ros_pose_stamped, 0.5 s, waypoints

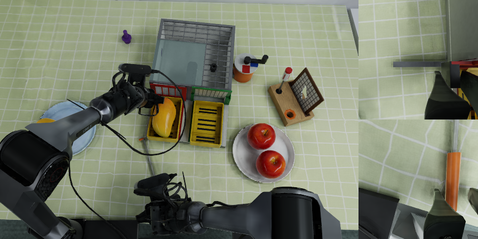R 73 45 19, 16 7 -98, 34 -94 -1, 42. L 391 126 61, 46 -4 -89, -10 -100 -1, 30. Camera -6 0 850, 38 2 -92, 4 -100 0
right_pose: {position: {x: 0.0727, y: 0.0451, z: 0.0189}, orientation: {x: -0.981, y: -0.172, z: -0.087, w: 0.019}}
right_gripper: {position: 0.0425}
left_pose: {position: {x: 0.3908, y: 0.1255, z: 0.0610}, orientation: {x: 0.970, y: -0.049, z: 0.238, w: 0.009}}
left_gripper: {position: 0.0298}

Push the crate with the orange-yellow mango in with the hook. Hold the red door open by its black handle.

right_pose: {position: {x: 0.0738, y: 0.0443, z: 0.0137}, orientation: {x: -0.982, y: -0.167, z: -0.087, w: 0.017}}
right_gripper: {position: 0.0000}
left_pose: {position: {x: 0.3928, y: 0.1256, z: 0.0630}, orientation: {x: 0.969, y: -0.045, z: 0.243, w: 0.010}}
left_gripper: {position: 0.0030}
